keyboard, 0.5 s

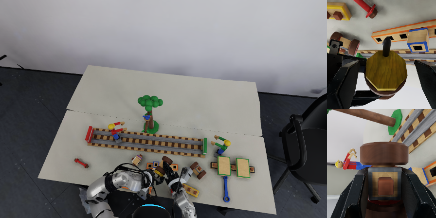R 26 954 239, -39 26 88, 34 93 -12, 31. L -14 960 196, 50 79 35, -80 27 53, 63. Camera 1073, 1 87 49, 100 -1 0

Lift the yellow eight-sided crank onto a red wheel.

R> d1 w1 x31 L> a3 r5 s2
